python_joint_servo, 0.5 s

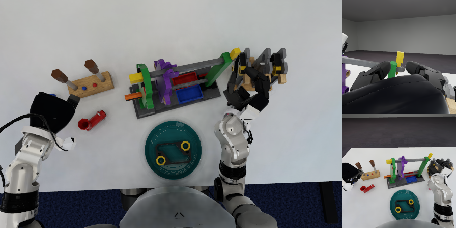R joints -12 -2 1 -30 20 47 -66, 358 -170 189, 94 30 15, 30 -95 1, 28, tips -12 63 125, -13 99 122, -48 41 56. L joints 9 66 8 -13 45 -17 -16, 277 291 126, 21 28 -94, 82 -58 1, 28, tips 9 59 124, 10 95 131, 47 35 55. Camera 155 15 692, 20 -1 -98, -3 -100 1
right.servo_j([-0.208, -0.035, 0.012, -0.521, 0.345, 0.820, -1.155])
right.gripper.move(0.028)
right.move_thumb(-0.012, 0.063, 0.125)
right.move_index(-0.013, 0.099, 0.122)
right.move_middle(-0.048, 0.041, 0.056)
left.servo_j([0.163, 1.152, 0.142, -0.232, 0.794, -0.302, -0.276])
left.gripper.move(0.028)
left.move_thumb(0.009, 0.059, 0.124)
left.move_index(0.010, 0.095, 0.131)
left.move_middle(0.047, 0.035, 0.055)

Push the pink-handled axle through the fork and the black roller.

right.servo_j([-0.032, -0.265, 0.101, -0.601, 0.282, 0.718, -0.997])
right.gripper.move(0.034)
right.move_thumb(-0.012, 0.064, 0.125)
right.move_index(-0.013, 0.098, 0.122)
left.servo_j([-0.124, 1.208, 0.038, -0.306, 0.604, -0.315, -0.481])
left.gripper.move(0.003)
